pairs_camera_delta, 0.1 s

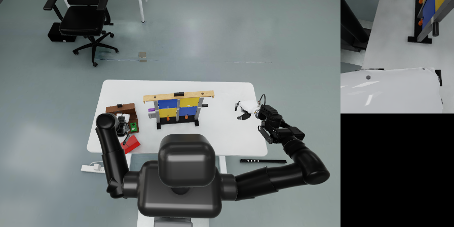R 373 2 1030, -49 42 76, -15 -90 40, 38, tips -54 108 197, -55 181 186, -64 128 153, -84 130 144, -104 131 134. L -286 76 1257, 27 46 84, -15 -85 51, 74, tips 39 105 194, 38 199 187, 56 130 159, 76 134 150, 96 137 141. Camera 1190, -1 -47 -88

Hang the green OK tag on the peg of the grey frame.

R: position x=+0 y=+0 z=+0 grip=+4 thumb thumb_x=+0 thumb_y=+1 thumb_z=+0 index index_x=+0 index_y=-1 index_z=+0 | L: position x=+5 y=+2 z=+1 rotation rx=+0.5 ry=+2.9 rz=-2.1 grip=+8 thumb thumb_x=+0 thumb_y=-2 thumb_z=+0 index index_x=-1 index_y=+1 index_z=-1
